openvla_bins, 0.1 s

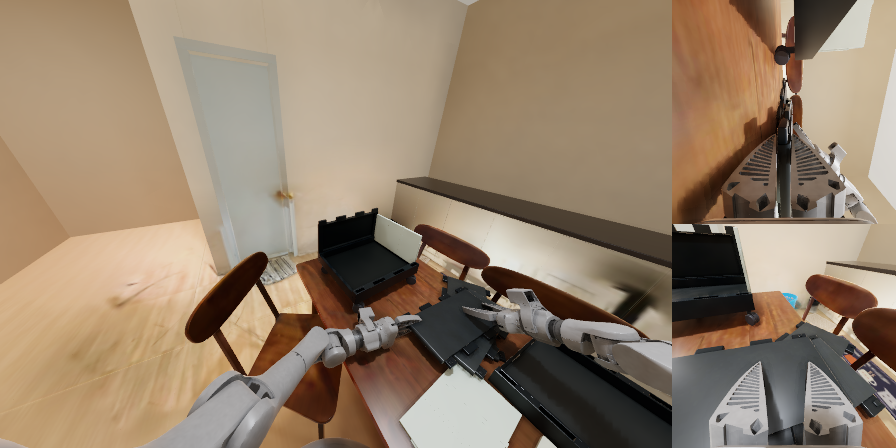R 542 326 728, -18 19 96, 98 -8 20, 78. L 295 362 694, 93 -3 37, 13 -91 -40, 23. Base. Camera 669, 2 -90 -44

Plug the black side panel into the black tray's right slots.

128 116 124 129 128 128 170 128 128 128 128 128 128 0 128 128 128
